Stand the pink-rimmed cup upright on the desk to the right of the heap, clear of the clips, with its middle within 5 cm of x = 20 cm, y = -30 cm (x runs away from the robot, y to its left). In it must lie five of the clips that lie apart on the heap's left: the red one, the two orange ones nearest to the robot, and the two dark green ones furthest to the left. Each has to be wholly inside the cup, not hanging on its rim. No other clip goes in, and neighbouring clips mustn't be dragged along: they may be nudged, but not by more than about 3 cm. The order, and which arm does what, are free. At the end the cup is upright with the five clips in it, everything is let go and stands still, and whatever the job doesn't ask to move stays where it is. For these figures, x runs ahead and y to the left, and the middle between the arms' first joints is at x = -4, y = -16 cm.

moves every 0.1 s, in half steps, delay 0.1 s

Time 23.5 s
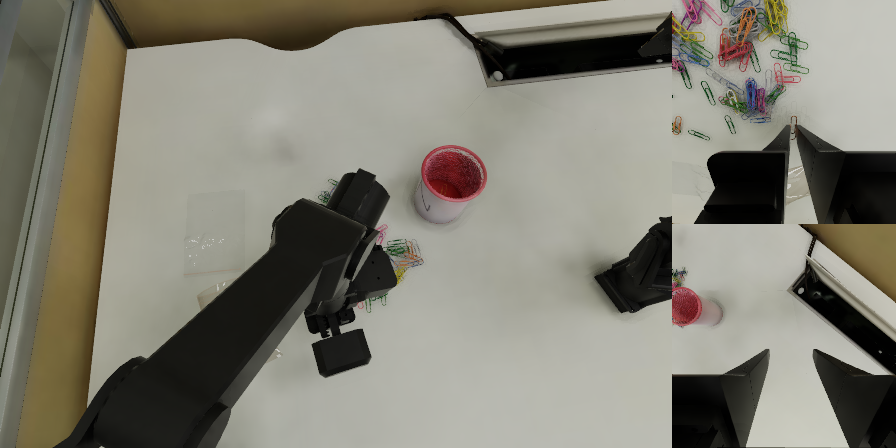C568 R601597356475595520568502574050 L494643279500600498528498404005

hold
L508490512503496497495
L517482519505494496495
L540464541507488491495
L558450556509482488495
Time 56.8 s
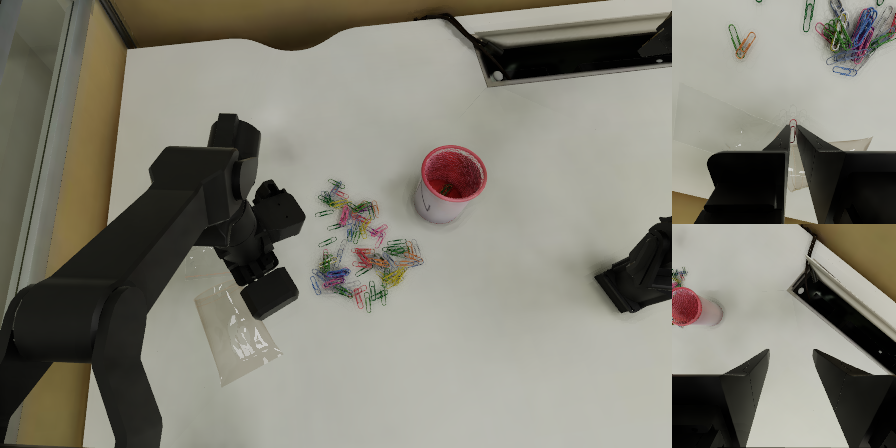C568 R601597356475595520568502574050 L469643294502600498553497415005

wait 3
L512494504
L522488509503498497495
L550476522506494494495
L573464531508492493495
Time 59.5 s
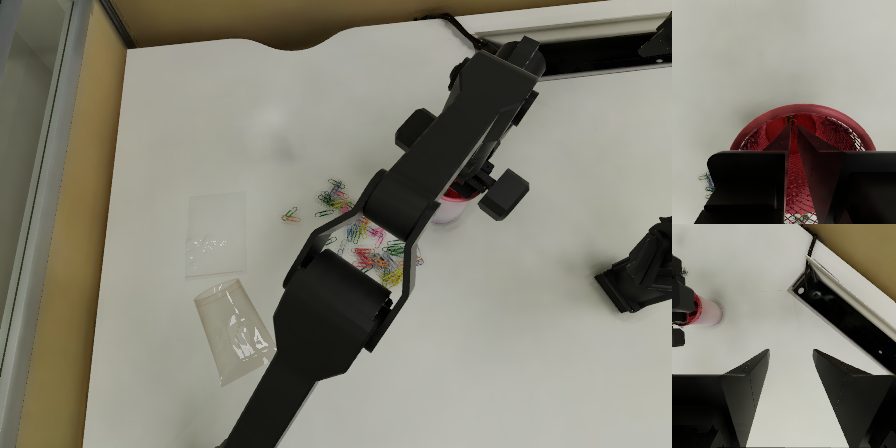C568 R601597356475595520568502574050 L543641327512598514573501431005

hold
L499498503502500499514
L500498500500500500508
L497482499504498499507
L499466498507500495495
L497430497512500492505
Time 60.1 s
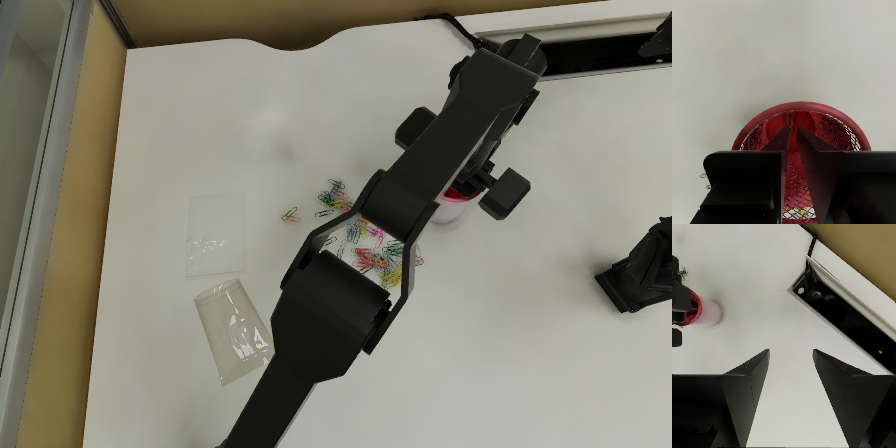C568 R601597356475595520568502574050 L543638327513598516573502431010

L497398497517500488500
L484392480517500488537
L474404463512500492537
L473440461506500498524
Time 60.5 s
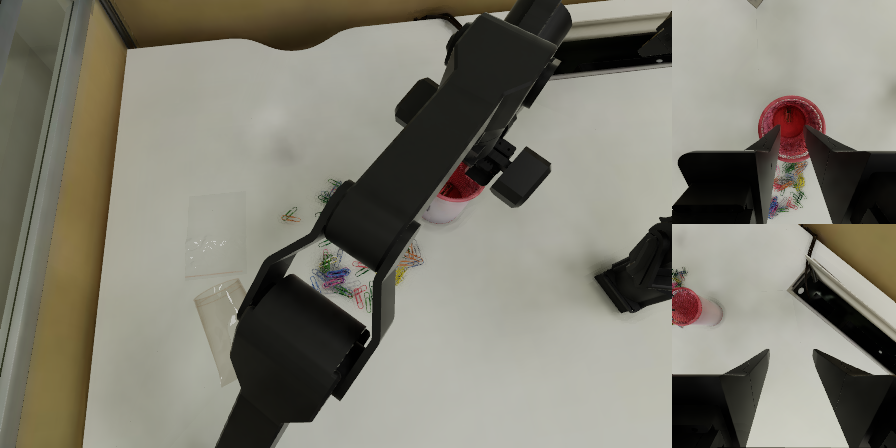C568 R601597356475595520568502574050 L542620325520595525573503432037

L478462468
L488488483
L494496496
hold
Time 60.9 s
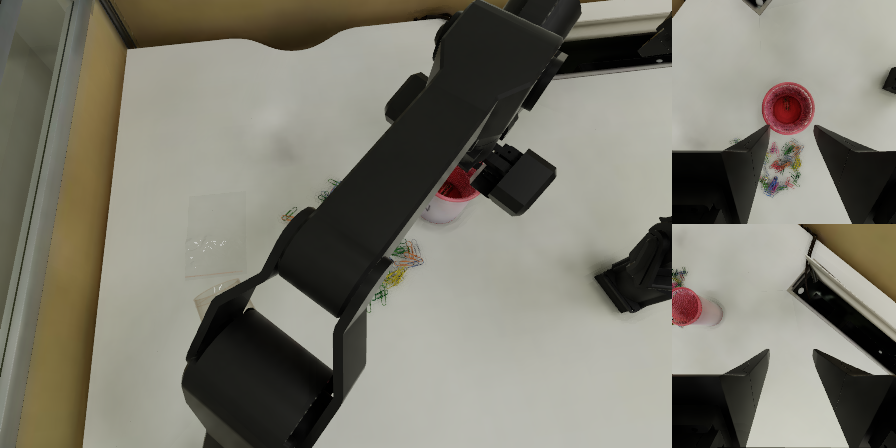C568 R601597356475595520568502574050 L538613319521594527573504431050

hold
hold
hold
hold
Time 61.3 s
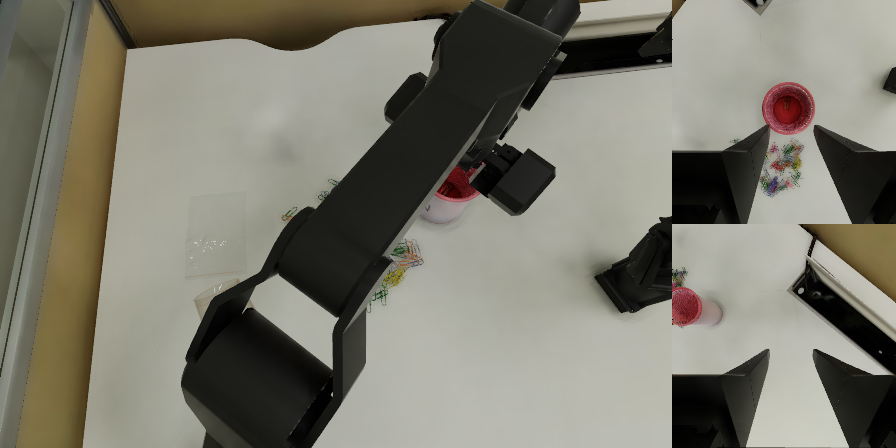C568 R601597356475595520568502574050 L538613320521594527573504432050

hold
hold
hold
hold
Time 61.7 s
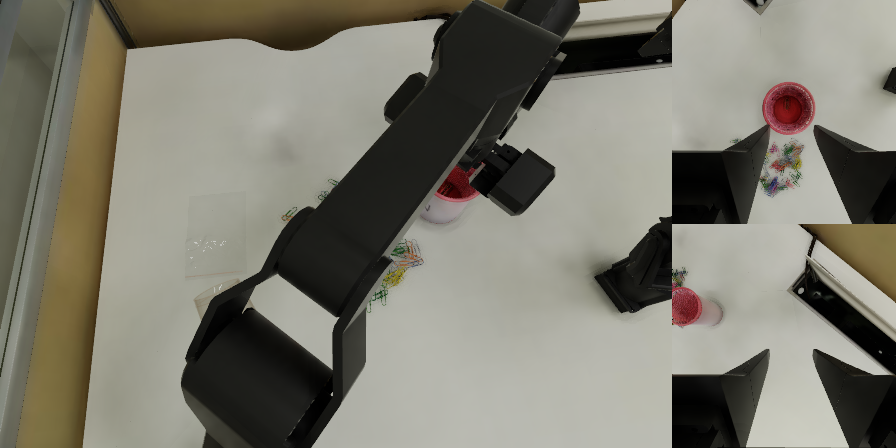C568 R601597356475595520568502574050 L538613320520594527573504432050

hold
hold
hold
hold
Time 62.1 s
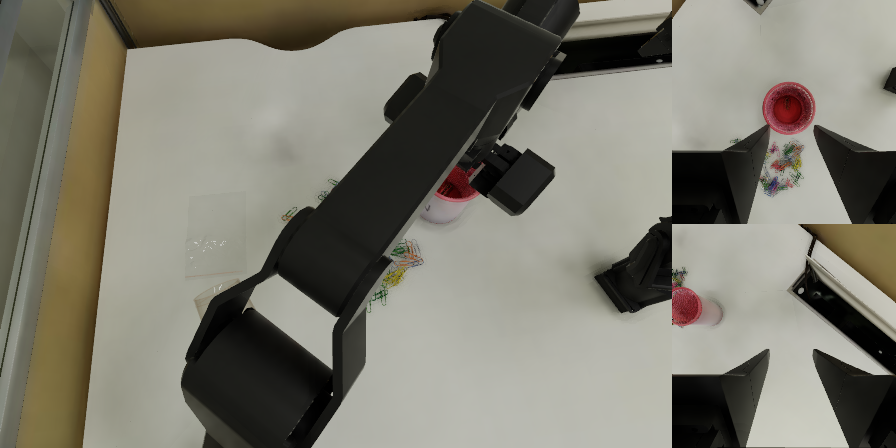C568 R601597356475595520568502574050 L538613320520594527573504432050

done
